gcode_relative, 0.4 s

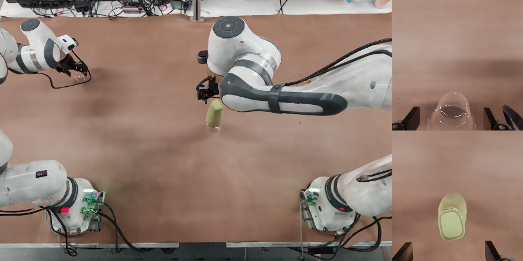R 303 -64 293, -1 -2 -100, 15 -99 2, 83. L 585 614 39, 6 0 -100, 0 -100 0, 75. Camera -87 14 1043, 34 0 -94, 0 -100 0

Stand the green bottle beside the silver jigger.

T1 G91 G1 X6.5 Y0.4 Z-30.7 A-0.1 B0.0 C7.2 S82.6
T2 G91 G1 X-1.1 Y0.1 Z40.3 A0.0 B0.6 C0.0 S81.1
